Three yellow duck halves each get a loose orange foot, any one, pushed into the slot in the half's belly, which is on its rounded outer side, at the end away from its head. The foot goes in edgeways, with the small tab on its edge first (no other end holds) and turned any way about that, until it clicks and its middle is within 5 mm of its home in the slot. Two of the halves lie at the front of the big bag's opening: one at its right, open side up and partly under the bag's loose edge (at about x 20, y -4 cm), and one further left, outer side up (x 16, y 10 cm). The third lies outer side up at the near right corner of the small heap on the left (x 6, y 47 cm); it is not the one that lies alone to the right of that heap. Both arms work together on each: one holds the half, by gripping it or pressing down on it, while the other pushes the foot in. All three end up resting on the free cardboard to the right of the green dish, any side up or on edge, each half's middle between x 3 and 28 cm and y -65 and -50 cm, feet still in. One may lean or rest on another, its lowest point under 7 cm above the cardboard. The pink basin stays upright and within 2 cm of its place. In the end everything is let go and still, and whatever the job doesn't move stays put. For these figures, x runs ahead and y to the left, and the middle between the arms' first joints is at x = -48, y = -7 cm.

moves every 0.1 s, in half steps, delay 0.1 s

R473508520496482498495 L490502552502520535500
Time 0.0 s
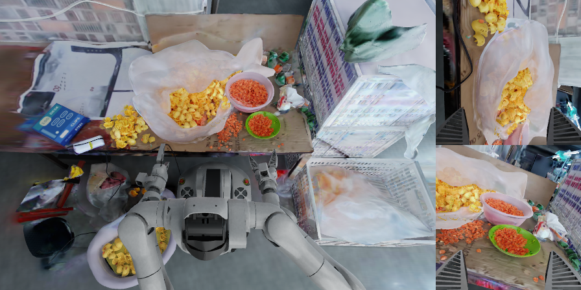C562 R557768378502535594595469510119e594717226 L429771380503538592498408538118e437734218

R447518540495466497495 L480504605505538571500
R436522547492458494492 L482488631508548586494e318618636
R435522549491458491495e538546573 L479486627507548588494e311574649
R434520551490458488492e544544592 L472486612502548590494
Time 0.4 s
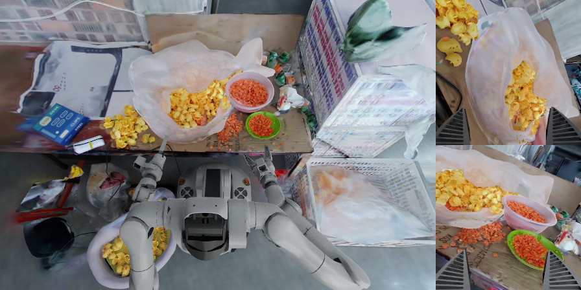C562 R547772386481540590589468533110e600720236 L425774397508540591548418532114e414749235

R440514556492460485495 L467490600497546591500
R441512555492460477493 L462488588494544592495
R445510552489462474500 L456488578492542591500
R448508550487464473493 L449486570487542588495
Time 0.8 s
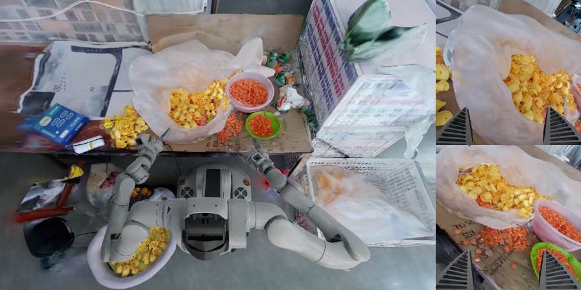C562 R535776395463550578572463558099e610724258 L418774415509549586593465511108e383747264

R454504548490466472495 L448488563483544586500
R469500538493476476493 L444482554480544584495
R477500526493482483495e507462592 L438480548478544583500
R484504517493486487493e501496566 L439472542480538571495e475314609
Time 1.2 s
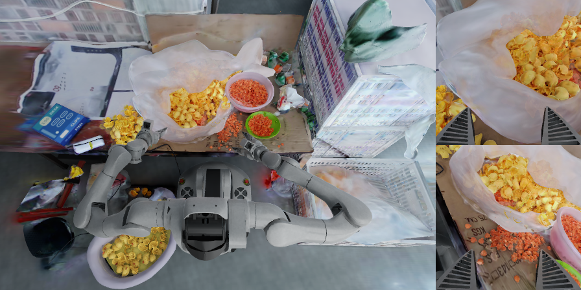C562 R527779402457563565552459574089e617716285 L411776425502565576595521479102e366723292

R490480531499490488495 L434460542484532559500e497360591
R489466537505492491493 L437450541486528552500
R489464537505492491495 L450448539487528545500
R489462537503492490493e484542555 L465446536490524536494
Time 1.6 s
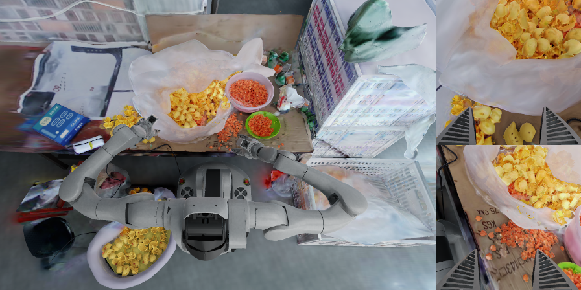C562 R524784403458570558544460580079e616717296 L401779428492577563572549450098e364699311

R489462537503490490495e474566557 L476446532495518527494
R479470534500490491492 L471444537495518527494
R479488523495488488495 L471442537494522528500
R480478533496486486493 L473446533488526530495
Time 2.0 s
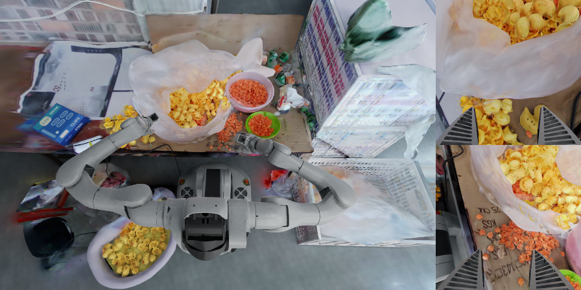C562 R522783406460575552535460585068e612726307 L395778430484581556552555435091e366688321

R482478538494486486500 L478460524484528530500
R479478539493486483493 L468468521473540538496
R479478539493484483495 L459470521467548544500
R477478540492480482492 L448470517459558546495
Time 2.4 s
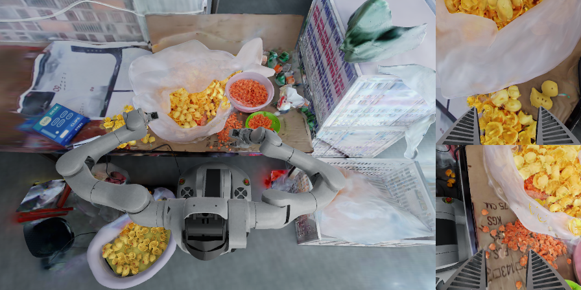C562 R519784410464584541520464591059e605727324 L389777431476586546522551417085e369681328

R478482541489480478495 L445476514456562544500
R472478544487476477493 L447492506456562535495e523452521
R470480543487472477500 L449506493454562530500e524456522
R473484542488470476493 L455496494462562520495
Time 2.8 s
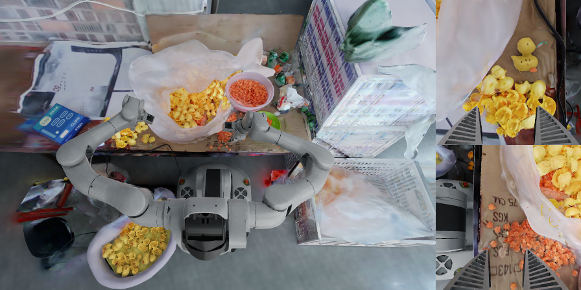C562 R516785415474593525501474597048e596719341 L378778430468590528471519406079e373673333

R474492536486468475495e430424580 L457510486462564516500
R474498531486464475493e426426571 L456528476465564511495
R476490537488462476495 L460536474468568505500
R481508524493456478493 L463550467469574499495e515492515
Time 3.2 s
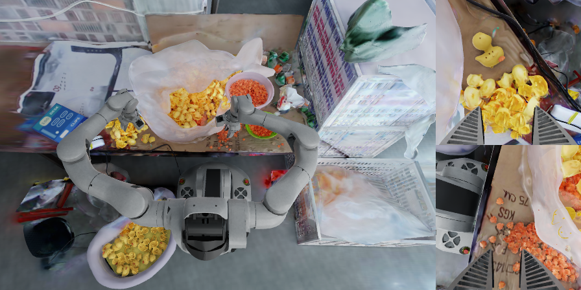C562 R512787420487599509475488596038e583707355 L370781427470593519431492428073e376670335

R484524514499452481495 L468560462471582496500e519498524
R491538504496452486493e468478517 L479556468475580496495
R494538503496452491495e472480514 L489562462474574497500
R493536505496454495493 L498560470475570500500
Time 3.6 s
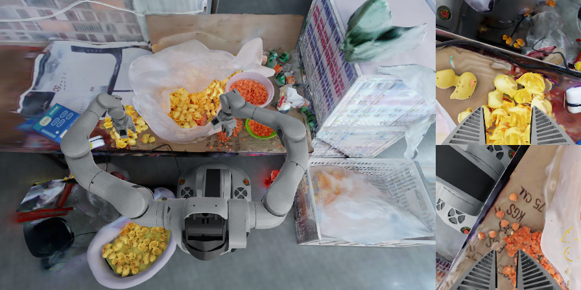C562 R510793422498600503444496583028e573703361 L364793422481597516404484479067e379670339

R493542501494456499495 L501556478474566502500
R498532499496474498500 L503536486483540502500
R500516496498492499500e494494503 L506518489490518502500e516504517
R498506499e498490504 L501506494
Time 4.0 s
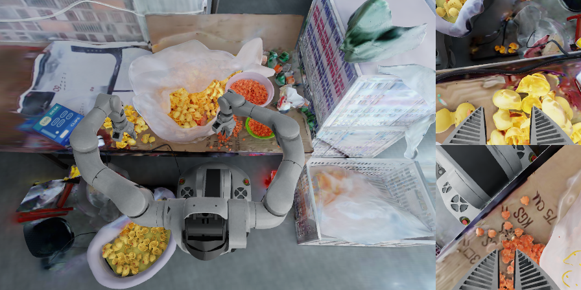C562 R509800422499600500427500568022e570704362 L364801419484598510403483515066e383672345

R498496504
L496502498
hold
L496502498
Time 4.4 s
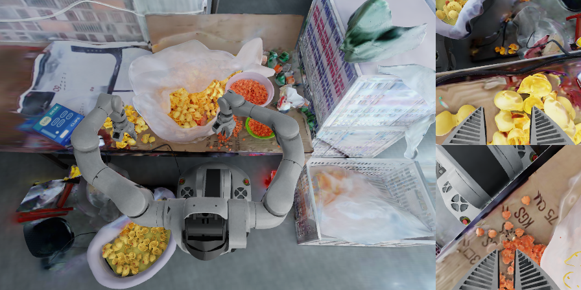C562 R509800423499600500426500568022e570703362 L364801419484598510403483516066e384672346

hold
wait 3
R488500493500460500500 L499506502
R477500488500422500500 L497514505499502497500
R471500487500404500500 L495518509
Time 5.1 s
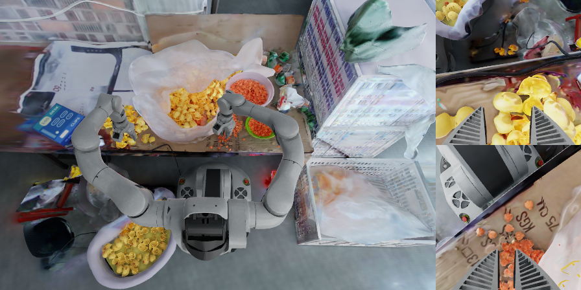C562 R508800421499600499415499553022e568702363 L363802418485598509403483516066e384673346

R469500486498404499500e444486515 L496516512
R470502484498402499500e432486516 L497516510499502497500e521502520
R467494489502402501500 L497518510e524502522
R468498483500404500500 L498506524
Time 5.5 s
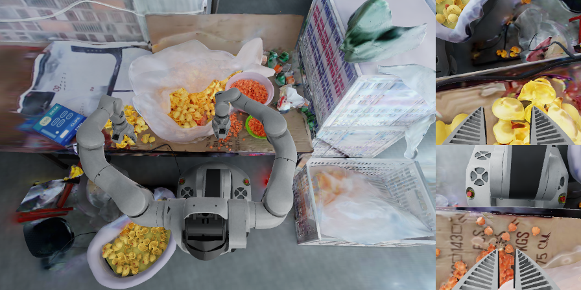C562 R502800419499600499401499487022e558701365 L362807418486599507403485517066e387675349

R465502477497404501500 L501508519502502496500
R467510469496404500500 L499516511
R465506472496394500500e466446504 L497518510499502497500
R467502473496376498500e486424504 L498520508
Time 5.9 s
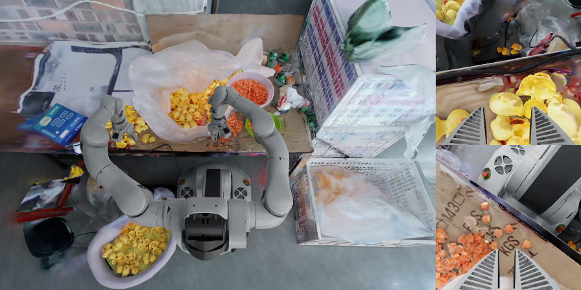C562 R496801417498600499421498439022e547700366 L362809421488599508403487518066e390676352

R466502470496356498500e498412504 L496520507
R463502464496338498500e506412501 L499520506
R466506450494324494500e512416499 L500518504
R476514435491316491500e514428499 L500518504
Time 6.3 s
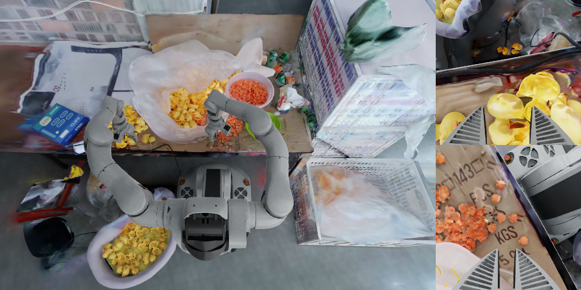C562 R489803420495600504457502410022e546693367 L361813422489599507403487519066e392679354

R489522424491320486500e513444498 L500516504
R501528430491336486500e510466498 L500512504
R501532451495358493500 L502508505
R499538472496380498500 L502504505
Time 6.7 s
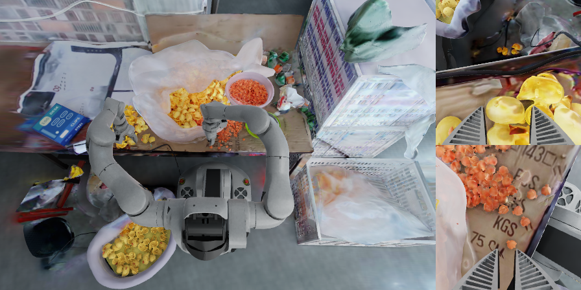C562 R487807412498600500550501413022e548686366 L360815422489599507403487519066e393681355

R496542482497398501500 L503502504
R494532486496446503500e484512500 L503500504500500500475
R492518489496486503500e482496499 L502500505500500500475
R488502501 L502498505502502501488
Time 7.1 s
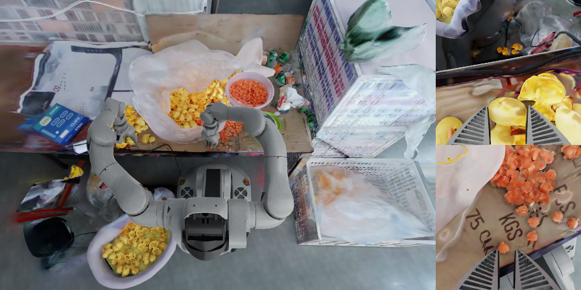C562 R488814409500600497588499452022e548688367 L361816422489599507403488519054e394682356

R490498502 L502498505503502499488
R493500501 L502498505501500498488
R493500501 L502498505e507496504
R496500500 L500500504
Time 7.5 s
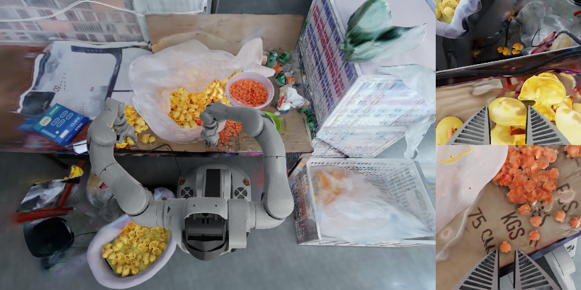C562 R488814410500600497588499452022e546688367 L361816422489599507403488519054e394682356

L503498504
L503498504
L503498504
L503498504
L503498504
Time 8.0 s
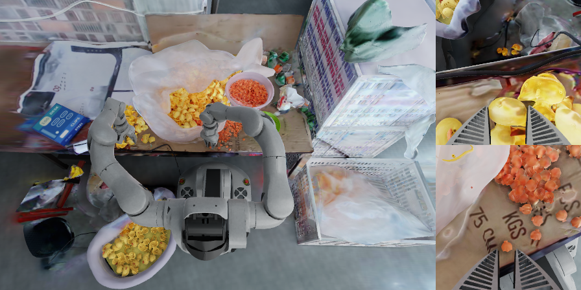C562 R487814410499600497588500453022e546688367 L360816422489599506403487519054e394682356

L503498504
L503498504
R499502502500498500500 L508496498
R501502503 L513496493
R504504502501496498500 L522488485
R504506502e489490499 L529482479
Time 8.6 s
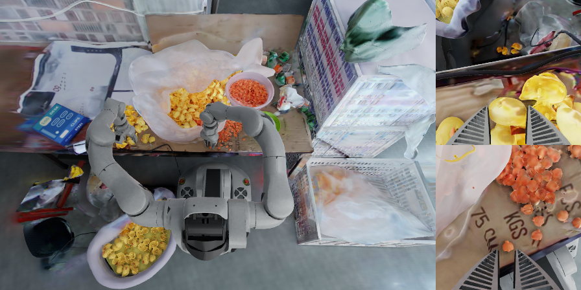C562 R487814410499600497588500453022e546688366 L361815421488599507403486520054e392680354

R502506501e487490500 L537458481
R495498504502496501500 L528438486
R496498503 L521446491
R499504502 L517444493
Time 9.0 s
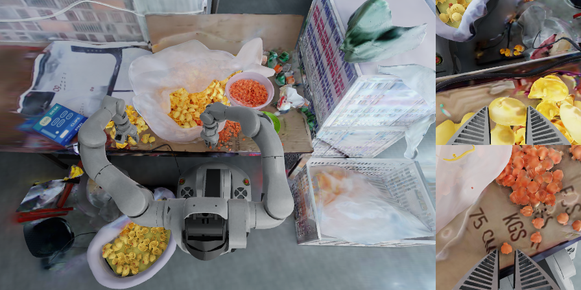C562 R487815410499600498589500455022e545687366 L367807418488599507403487519054e388674350

R501506503 L519442490
R502508501 L520444493
R500506500e489494499 L510468494e506468494
R500506500e487492500 L509474496e511470497
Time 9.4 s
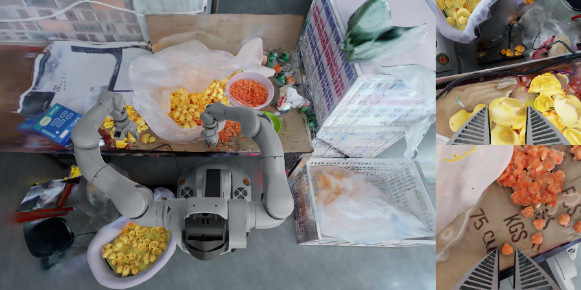C562 R488816410499600498589500455022e544687366 L370798416489599507403487519054e386668346

R495500502 L513466505
L512468502
L506478492
L505482491
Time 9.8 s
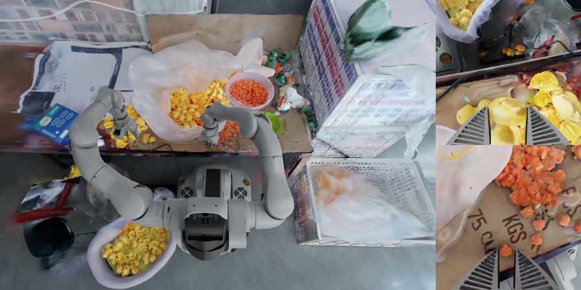C562 R488817410499600498589500455022e543686366 L372793417489599508403488519054e388663346

L505486491e512476499
R497500501 L504488493e517476502
L510480507
R500502500 L510486503
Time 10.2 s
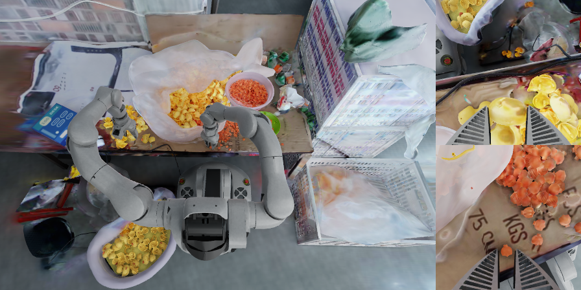C562 R488816410499600498590500456022e543686366 L372790415489599507403487519054e389660345

L506492497
R500504500 L503496495
R501506498 L501498494e516484504
R499506497 L501500494e516486504
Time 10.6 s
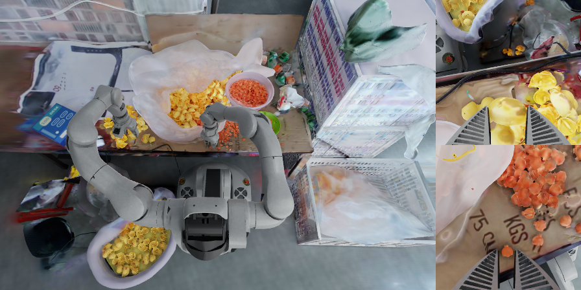C562 R487817411499600498590500455022e543686366 L372789415489599507403488519054e390659345

L507492508
L508496502
L505498498
L499502493
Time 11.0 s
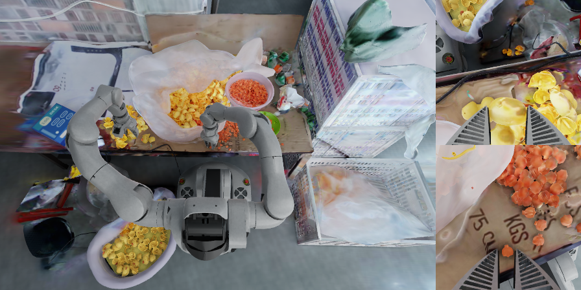C562 R487817410499600498590500455022e543686366 L373788416489599508403487519054e391657346

L500502496
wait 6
R502502501
hold
hold
hold
hold
R502502501
R500504500
hold
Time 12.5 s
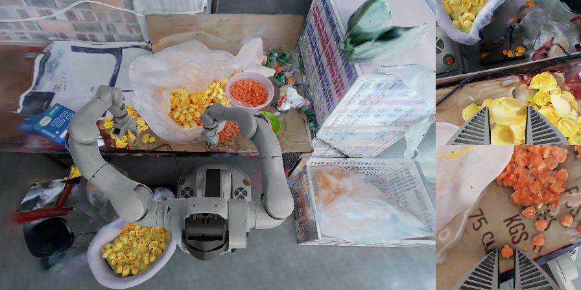C562 R487818410499600498590500455022e543687366 L373788415489599507403488519054e391657346

hold
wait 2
R500500500498500499500
R500498500497500496500
R499500497
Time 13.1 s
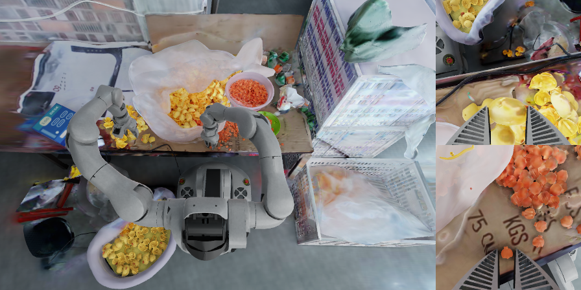C562 R488818411500600498589499455022e543688366 L373788415489599507403488519054e391657346

R492502494
R492502494
R492502494
R492502494
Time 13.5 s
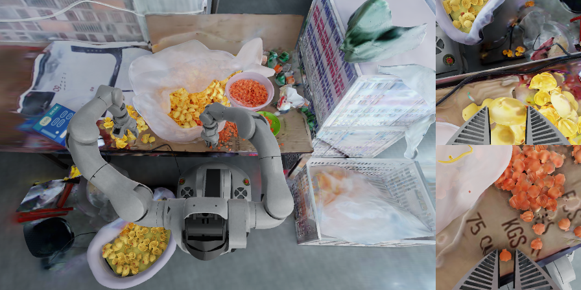C562 R489818411502600498590497455021e542688366 L373788415489599507403488519054e391657346

R492502494
R493502492
R493502492
R492502494
R492502494
R490502488
R490502485500500504500
R489502487500500504489
R490500488498498504489
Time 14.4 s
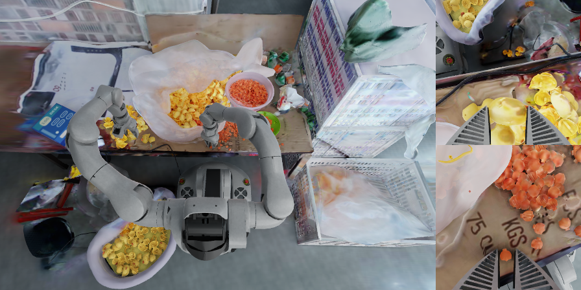C562 R489817412501600499589498455018e542688366 L373788415489599507403488519054e391657346

R500500500500500500500
R500500500500500500506
R497502496500500500506
R497502494
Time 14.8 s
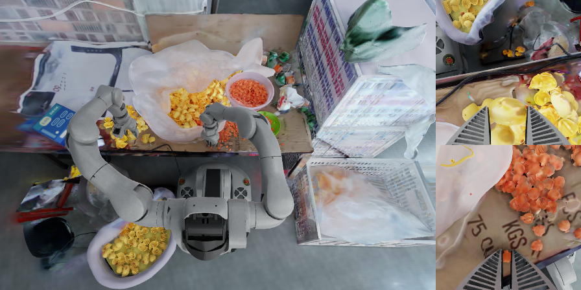C562 R489817412501600499589498455012e542687366 L373788415489599507403488519054e391657346

hold
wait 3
R496498498
R496496498499500502508
R496496498499500502508
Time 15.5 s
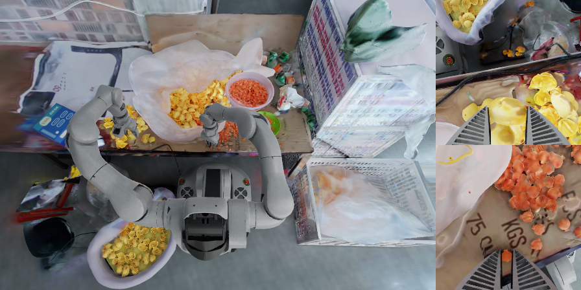C562 R489818411501600499589498455015e542687366 L373788415489599507403488519054e391657346

R496494495499500502505
R495490493
R492490494
R491492495
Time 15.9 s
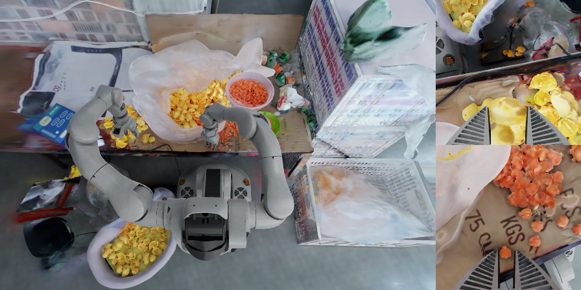C562 R489817410501600498590498456021e542686366 L373788415489599507403488519053e391657346

R492494498
R491496500
R491496500
R493496501
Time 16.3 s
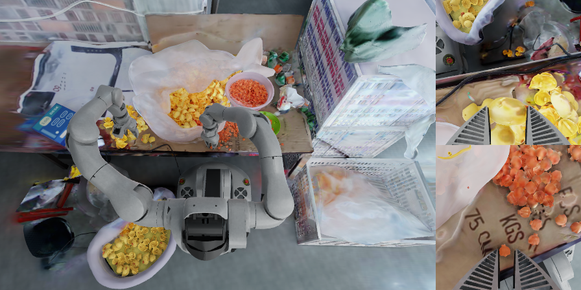C562 R489817410502600498590498456021e542685366 L373788415489599507403488519053e391657346

R493496501
R491496500
R494496499
hold
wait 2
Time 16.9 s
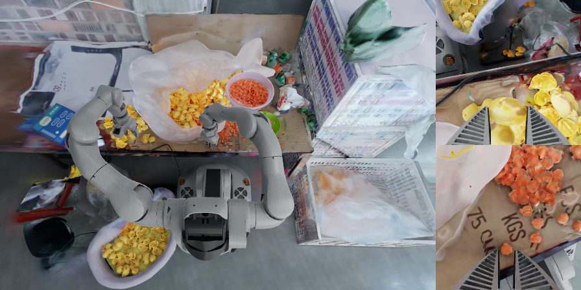C562 R488816410501600498590498455021e542685366 L373788415489599507403488519053e391657346

hold
R498504499497498501500
R498506499
R501510494
R503510495
R505508496
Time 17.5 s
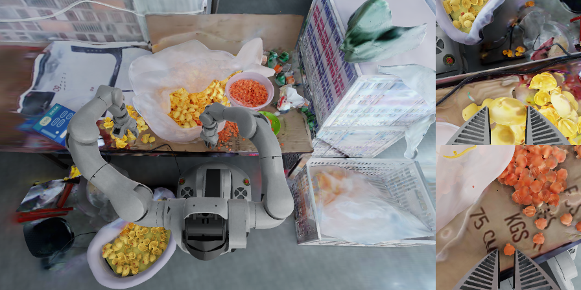C562 R487817410500600498590499455021e542687366 L373788415489599507403488519053e391657346

R505508496
R505506496
R505506496
R505504496
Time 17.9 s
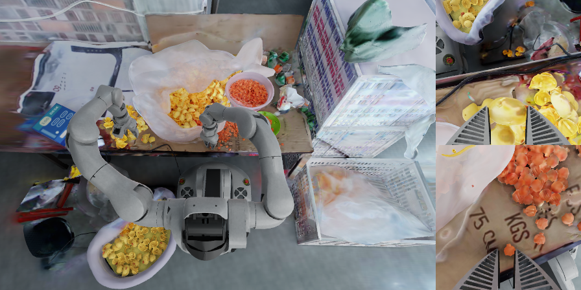C562 R487817410500600498590499455021e542687366 L373788415489599507403488519053e391657346

R505504496
R504504497
R504502497
hold
hold
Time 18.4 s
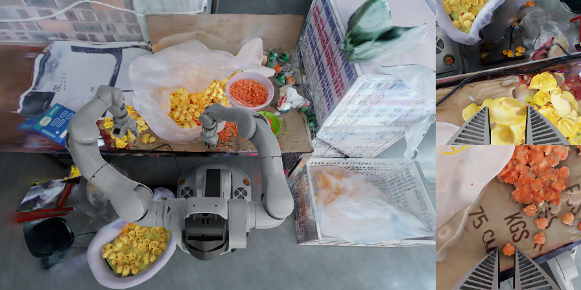C562 R487818410500600497590499456021e542688366 L373788415489599507403488519053e391657346

hold
R503502499
R503502499500498500489
R503502499500498500489
R502502501500500500495
hold
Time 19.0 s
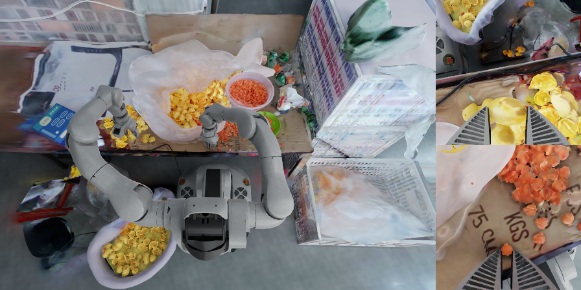C562 R487818409500600497590499457013e542688366 L373788415489599507403488519053e391657346

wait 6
R502500501
hold
hold
hold
R502500501500500500505
R502498501500500500505
R503498504500500500506
R503498506499500502505
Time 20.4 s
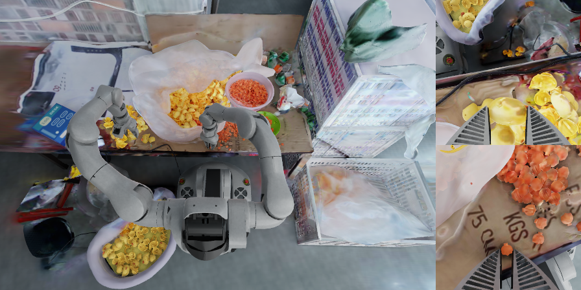C562 R487818409500600497590498457016e542688366 L373788415489599507403488519053e391657346

R503500506
R504504505
R504504502e494496499
Re494492499
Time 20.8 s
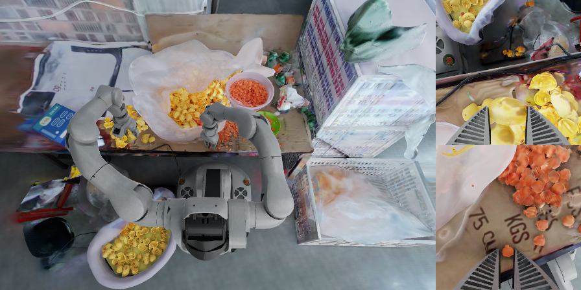C562 R487818410499600497590499457019e542688366 L373788415489599507403488519053e391657346

hold
hold
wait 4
R502502501501502498491
R502502501501502498491
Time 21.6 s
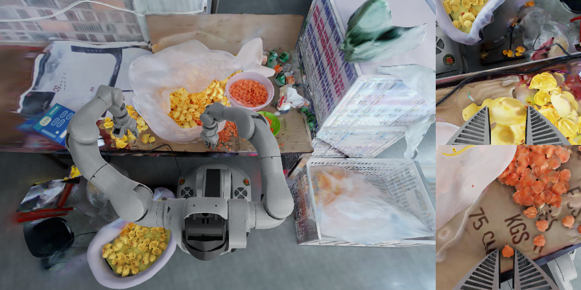C562 R487818410499600497590499457017e542688366 L373788415489599507403488519053e391657346

R504500500500500500495
R505500498
R505502498
R504502500
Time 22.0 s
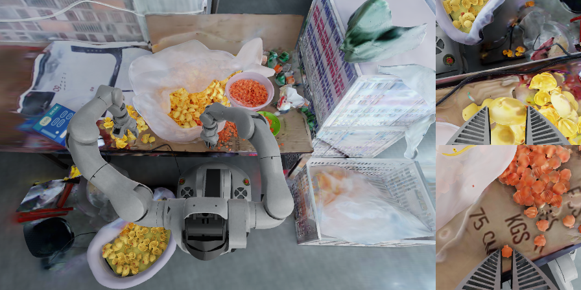C562 R487818410499600497590499457014e541687366 L373788415489599507403488519053e391657346

R504500500500500500507
hold
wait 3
R502496501 L545498501501492494490
R502492501 L588496502501484489490
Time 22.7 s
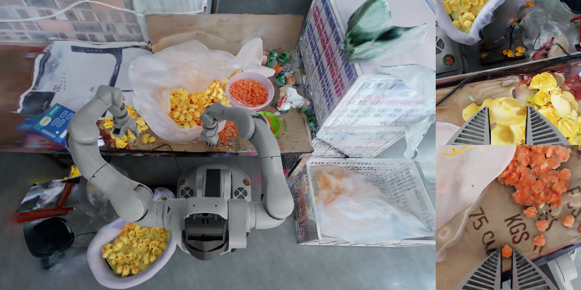C562 R487818410499600497590499457014e542687366 L375788415490599507402489518053e392657346

R502478501 L606494502499474481490
R501468503 L604494501498468474490
R502456505500510504500 L599496505497462471490
R501446503502518510500 L596498504495458472490
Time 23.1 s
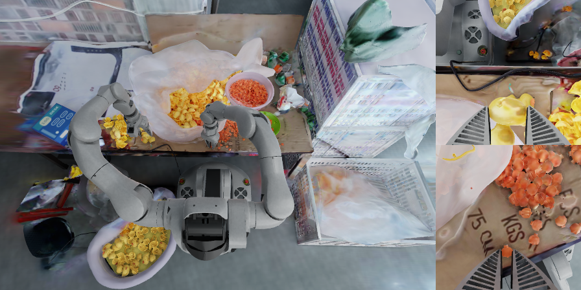C562 R488814410500600497590499456014e543683366 L397787415505600505400505497053e393657347

R504442509503524511500 L595498505492458473490
R503438511502524513500 L596498504490458472490
R507442513502524513500 L594500503486460472490
R511446513501526514500 L598502500484460471490
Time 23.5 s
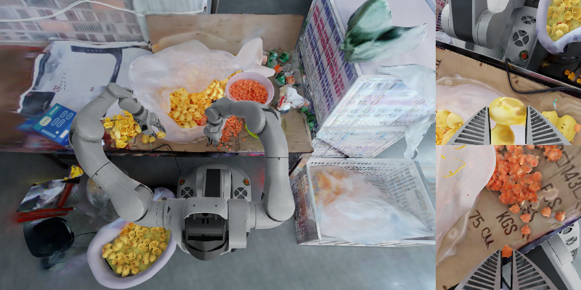C562 R490804409493600497582504443014e550673365 L419785416526596504409526466053e395659349

R515448515500528516500 L596502499483460473490
R521450516501530514500 L597502497480462473490
R525452516500530513500 L599502497476462473490e491532509
R524452515499528515500 L599506494474464472490e489536508
